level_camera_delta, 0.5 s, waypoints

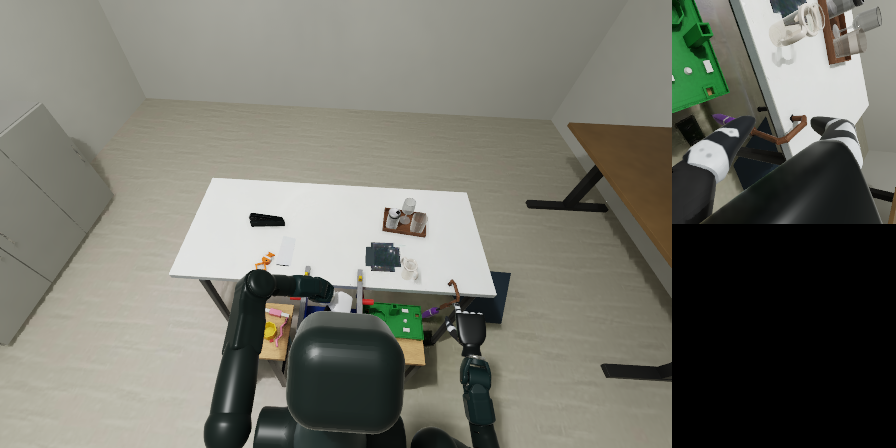R 415 979 412, -10 59 80, 33 -74 58, 44, tips 10 65 189, 25 126 188, 7 87 132, -14 98 127, -34 112 121. L 24 1145 439, -20 96 -20, 97 22 12, 47, tips 9 94 187, -1 144 196, 15 94 146, 37 102 140, 57 114 132. Camera 1134, 2 78 62, 100 -2 0

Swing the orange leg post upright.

R528490488504504502504t500500500i500500500 L496504498499500502505t500500500i500500500
